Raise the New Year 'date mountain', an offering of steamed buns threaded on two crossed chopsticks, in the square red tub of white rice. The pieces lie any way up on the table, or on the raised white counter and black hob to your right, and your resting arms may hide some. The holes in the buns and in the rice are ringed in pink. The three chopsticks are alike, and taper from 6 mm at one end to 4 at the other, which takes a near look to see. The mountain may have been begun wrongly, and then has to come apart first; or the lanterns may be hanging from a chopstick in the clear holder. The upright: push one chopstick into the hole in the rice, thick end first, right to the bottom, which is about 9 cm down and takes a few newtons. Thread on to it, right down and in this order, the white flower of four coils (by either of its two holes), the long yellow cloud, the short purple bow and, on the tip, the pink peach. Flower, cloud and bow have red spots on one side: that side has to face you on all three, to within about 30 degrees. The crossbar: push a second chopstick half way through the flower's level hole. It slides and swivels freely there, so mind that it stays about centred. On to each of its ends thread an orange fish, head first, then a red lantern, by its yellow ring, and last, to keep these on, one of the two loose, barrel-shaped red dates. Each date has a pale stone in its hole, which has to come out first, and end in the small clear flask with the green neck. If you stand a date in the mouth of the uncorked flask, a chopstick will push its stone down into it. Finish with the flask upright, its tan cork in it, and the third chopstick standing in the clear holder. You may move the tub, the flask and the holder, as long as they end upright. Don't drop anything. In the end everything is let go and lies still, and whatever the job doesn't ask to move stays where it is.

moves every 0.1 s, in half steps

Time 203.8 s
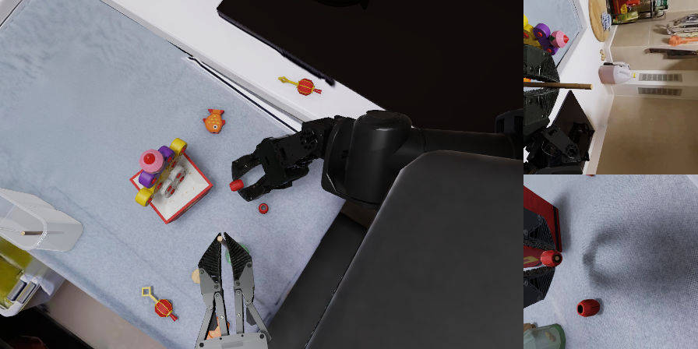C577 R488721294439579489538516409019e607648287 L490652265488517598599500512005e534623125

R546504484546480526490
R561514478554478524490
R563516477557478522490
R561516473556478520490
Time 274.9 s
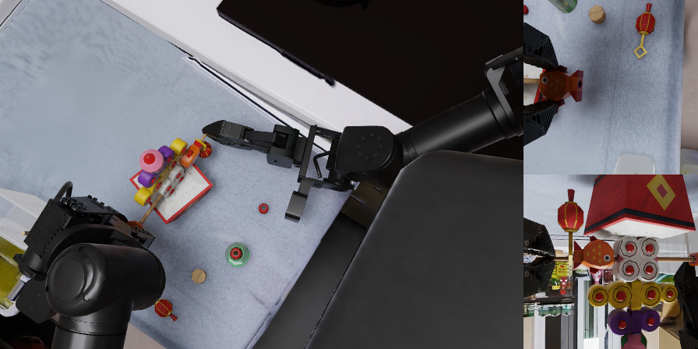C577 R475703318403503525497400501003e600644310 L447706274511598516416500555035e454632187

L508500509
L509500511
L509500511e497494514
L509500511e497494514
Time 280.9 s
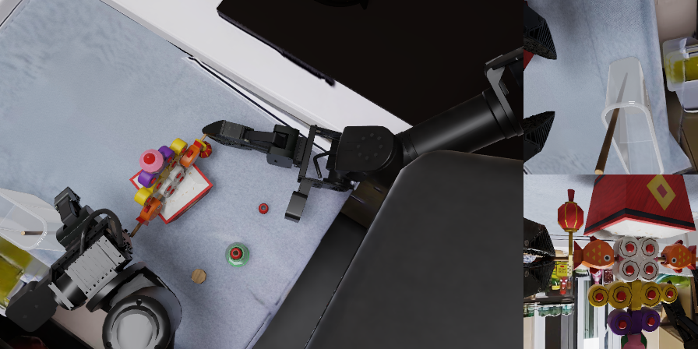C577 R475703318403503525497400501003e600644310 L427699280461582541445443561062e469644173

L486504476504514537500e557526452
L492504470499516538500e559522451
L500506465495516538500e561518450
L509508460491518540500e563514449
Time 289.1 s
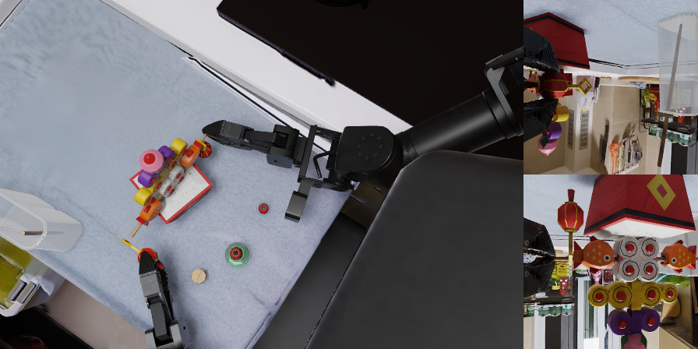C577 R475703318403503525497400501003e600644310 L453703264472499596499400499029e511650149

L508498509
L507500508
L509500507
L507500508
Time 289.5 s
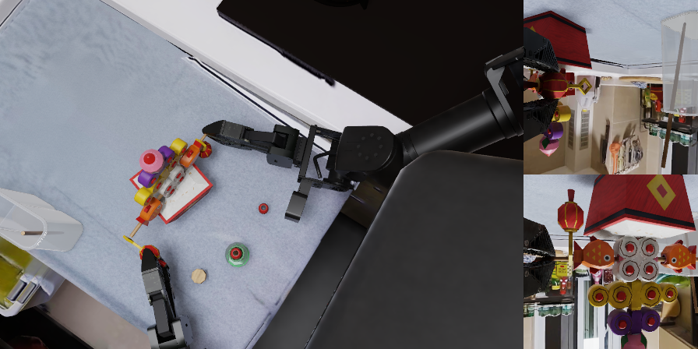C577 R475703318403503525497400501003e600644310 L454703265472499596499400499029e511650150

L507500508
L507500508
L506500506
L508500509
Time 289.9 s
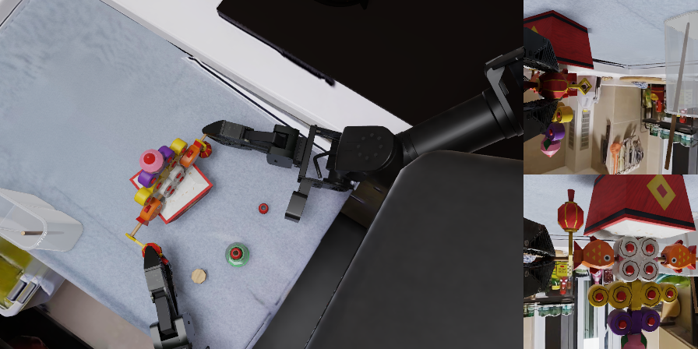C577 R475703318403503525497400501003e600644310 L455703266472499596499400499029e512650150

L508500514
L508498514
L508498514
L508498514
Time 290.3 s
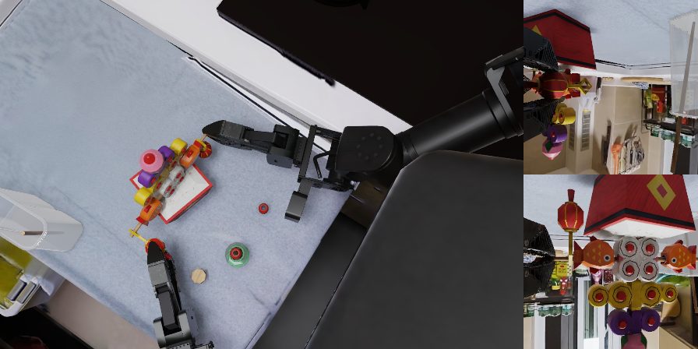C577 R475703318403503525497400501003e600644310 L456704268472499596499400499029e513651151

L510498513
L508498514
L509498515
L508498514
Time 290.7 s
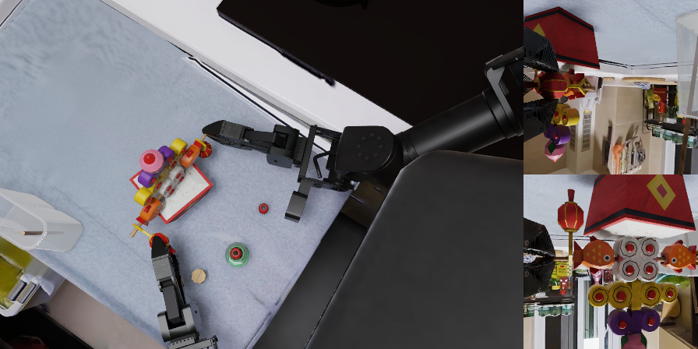C577 R475703318403503525497400501003e600644310 L458704271472499596499400499029e514651153

L508498514
L508498514
L510498513
L505498509
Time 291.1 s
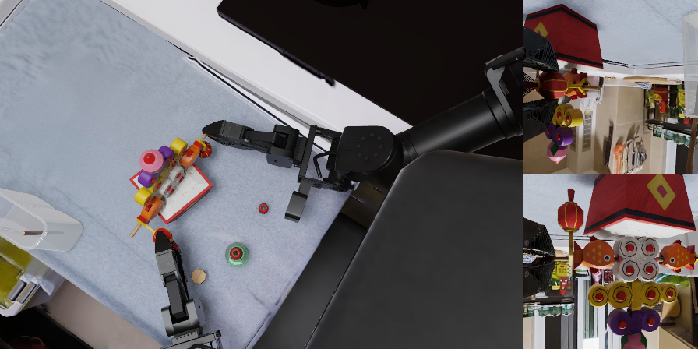C577 R475703318403503525497400501003e600644310 L459703272472499596499400499029e514652153

L503498505e492500498
Le491498496
hold
hold
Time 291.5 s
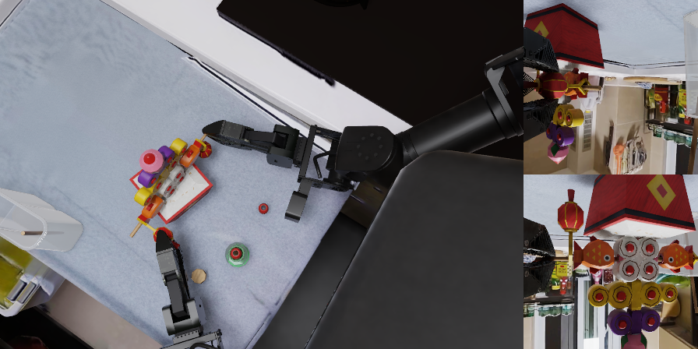C577 R475703318403503525497400501003e600644310 L459703273473499596499400499029e513652153

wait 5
L500500500498502501514
L500500500498502501514
L500500500500500500512
L500500500500500500506
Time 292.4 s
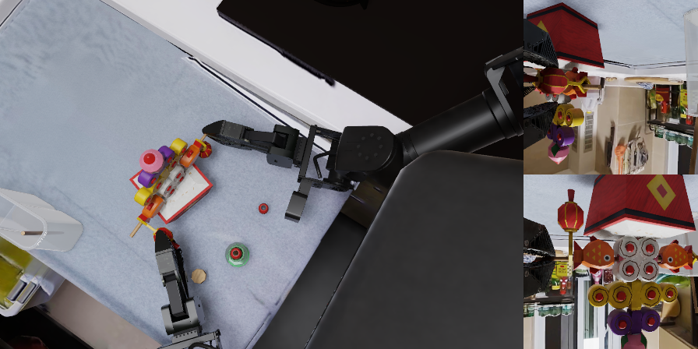C577 R475703318403503525497400501003e600644310 L459703273473500596499400499041e513651153

hold
hold
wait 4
L510502489
L519504482
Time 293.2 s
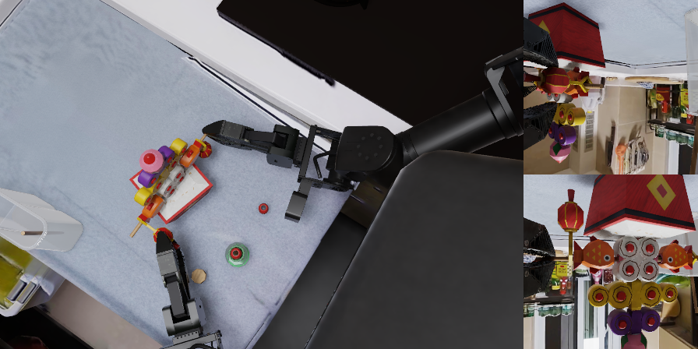C577 R475703318403503525497400501003e600644310 L460703272473499596500400499042e514651152

L528506472
L532506467
L538506461
L541508459
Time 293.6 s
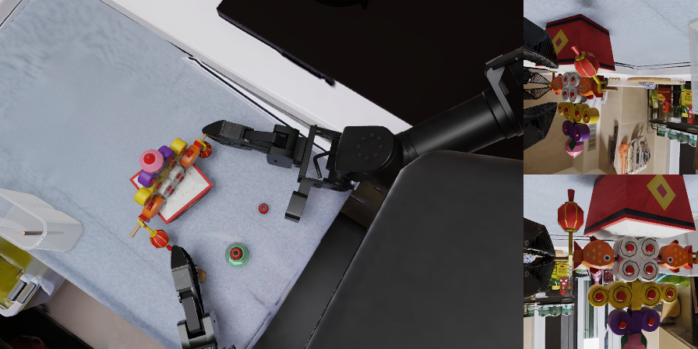C577 R475703318403503525497400501003e600644310 L467704266473499596500400499042e517648147

L534506468499502505500
L523504477495502512500
L520500486490506527500
L523498491488508538500
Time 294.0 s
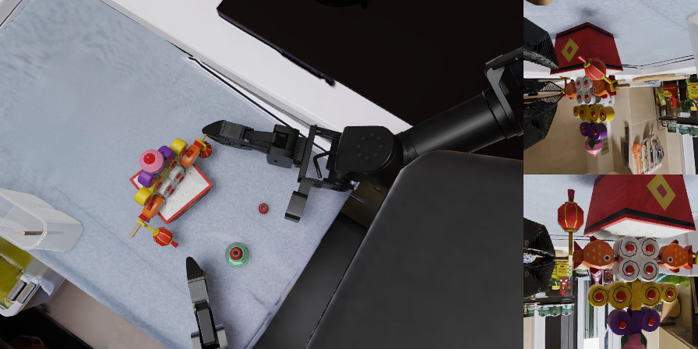C577 R475703318403503525497400501003e600644310 L472705261477501597515401505042e520646143

L527496491484512551500
L538498489480514561500
L542502484480514563500
L548504483479514562500
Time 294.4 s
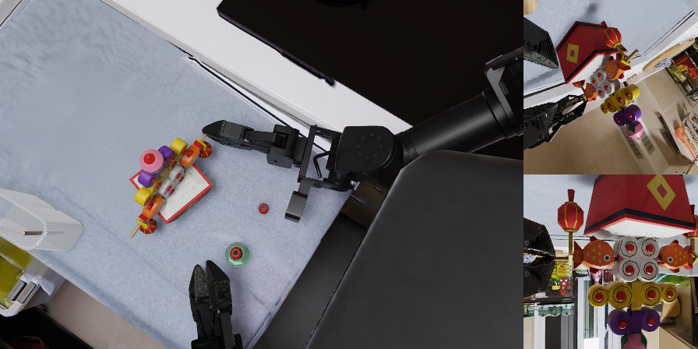C577 R475703318403503525497400501003e600644310 L478705259485507599558420515042e521643140

L547508481479514562500
L547510481480514563500
L543516482479514562500
L542522480479514562500
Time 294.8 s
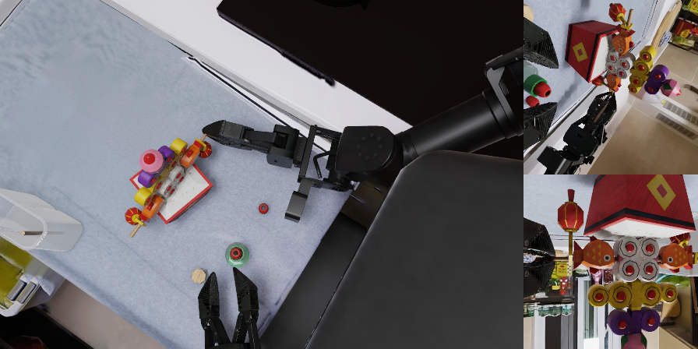C577 R475703318403503525497400501003e600644310 L487707256490517598590460517042e523640136

L532522483480512556500
L527524486482510548500
L515516491488508538500
L508514493490506527500
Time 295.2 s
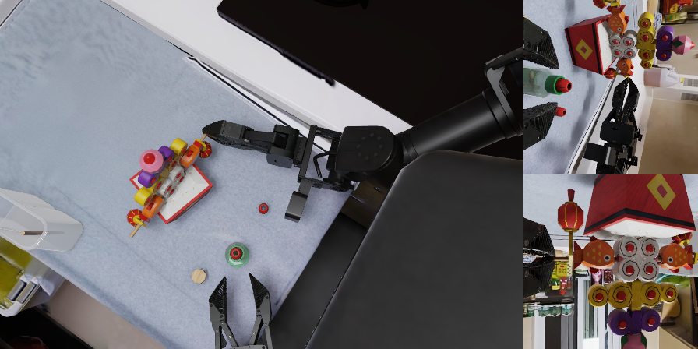C577 R475703318403503525497400501003e600644310 L491711253489525596599494512042e524639135

L503510493493504516500
L502506496496502509500
hold
hold
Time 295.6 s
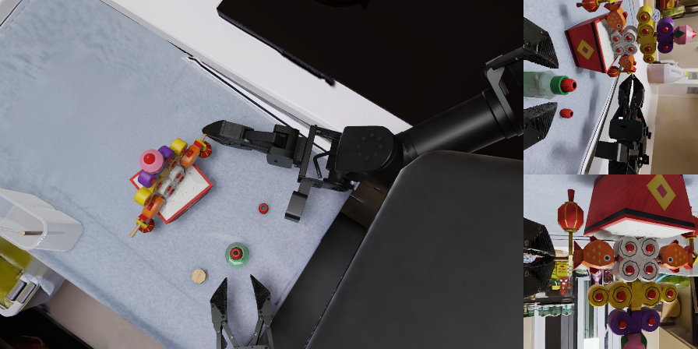C577 R475703318403503525497400501003e600644310 L492712253489527596599501511042e523638135

hold
hold
hold
hold
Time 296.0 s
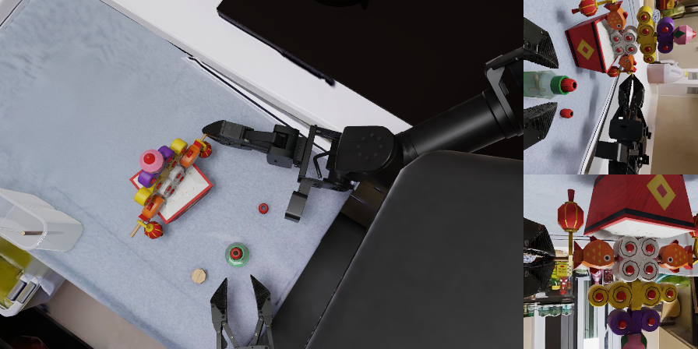C577 R475703318403503525497400501003e600644310 L492712253489527596599500511042e524638135

hold
hold
hold
hold
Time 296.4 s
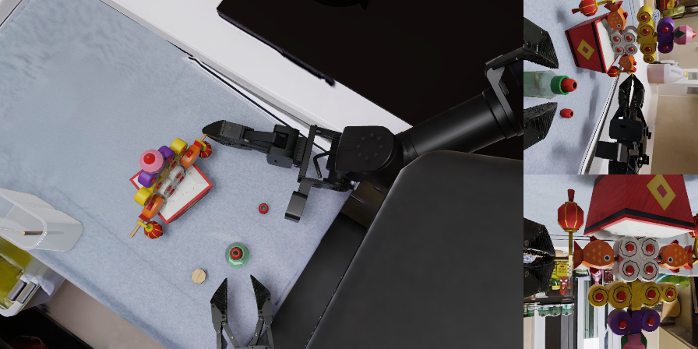C577 R475703318403503525497400501003e600644310 L492712253489527596599500511042e524638135

hold
hold
hold
hold
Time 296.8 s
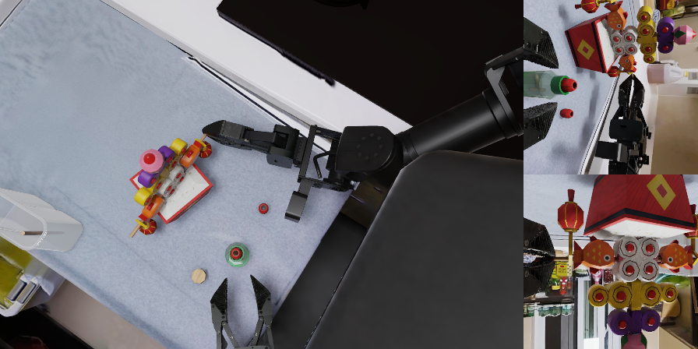C577 R475703318403503525497400501003e600644310 L492712253489527596599500511042e524638135

hold
hold
hold
hold
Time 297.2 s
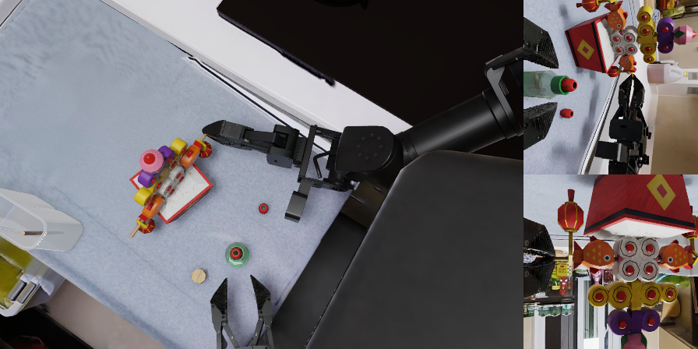C577 R475703318403503525497400501003e600644310 L492712253489527596599500511042e524638135

hold
hold
hold
L499500510501500502500
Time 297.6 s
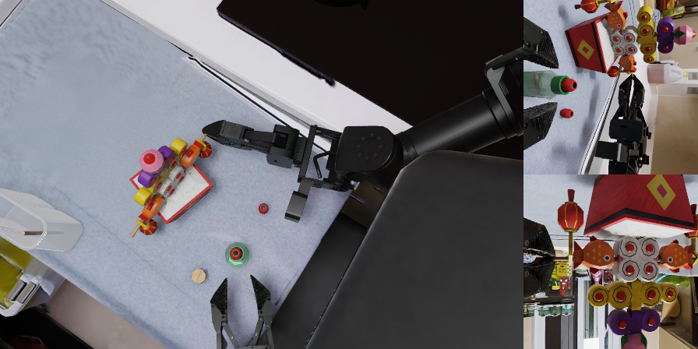C577 R475703318403503525497400501003e600644310 L492712253489527596599501511042e524639135

L497498518503498505500
L496500533505496504500
L496504540
L496504540
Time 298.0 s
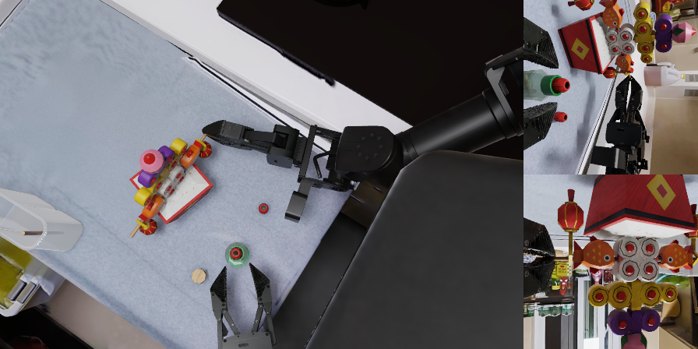C577 R475703318403503525497400501003e600644310 L491713259487525596599502513042e525642139

L495504535
L498506524
L499504517
L501502509
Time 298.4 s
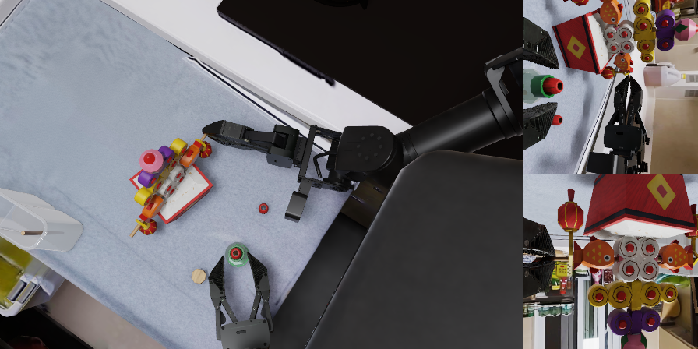C577 R475703318403503525497400501003e600644310 L490714263486524596599503513042e524644142

L500500504
hold
hold
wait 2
L503500501501500502460
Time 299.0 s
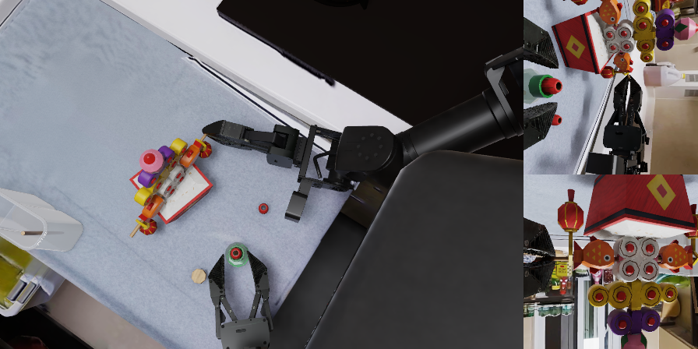C577 R475703318403503525497400501003e600644310 L490714263487524596599503513037e524644142

L503500501501500502460
L501500502500500500468
L498500501500500500482
L500500500500500500482
L500500500500500500482
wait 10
L500484500
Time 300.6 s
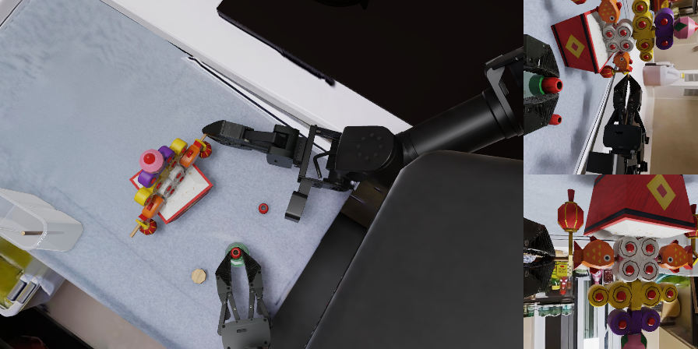C577 R475703318403503525497400501003e600644310 L490714264487524596599503513019e524644142

L500470500
L497450499
L496442498501498502490
L486434499514494508490
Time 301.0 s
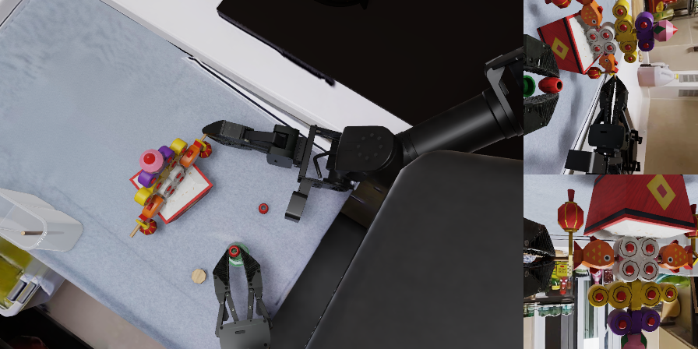C577 R475703318403503525497400501003e600644310 L490703264485521597599504514019e525641138

L477436497524492513490
L459434494536490514490
L444422496547488512490
L435438497546492498490
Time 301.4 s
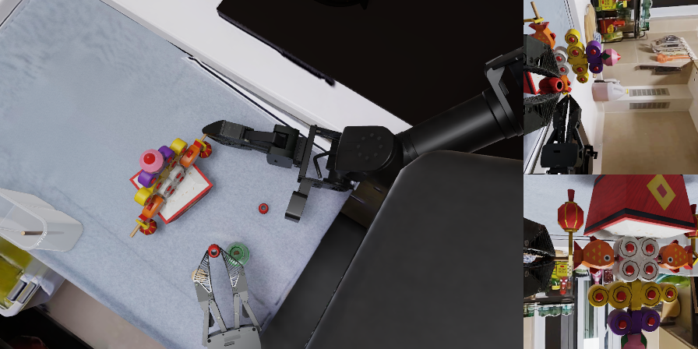C577 R475703318403503525497400501003e600644310 L481688263478492597597505523019e523645143

L439452499542498489490
L440468501539500479490
L441480503535504470490
L444498503534506459490
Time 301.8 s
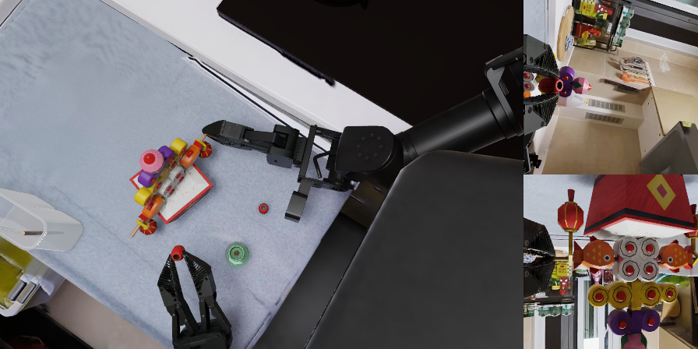C577 R475703318403503525497400501003e600644310 L468681261473470591595479521019e516651153

L442506504533506450490
L446518507528504441490
L445522505526502438490
L450526502523500437490
